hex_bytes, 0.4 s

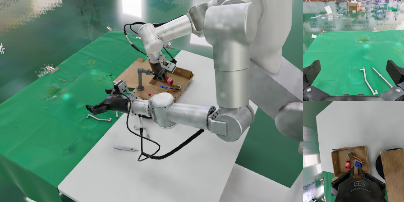R 66 941 1178, 21 90 38, -54 43 -72, 14. L -251 812 885, -80 31 51, 54 1 84, 119. Camera 1033, 0 68 73, 100 0 0

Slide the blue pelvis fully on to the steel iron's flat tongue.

7CE8028157867F37B6980800800800800800800000
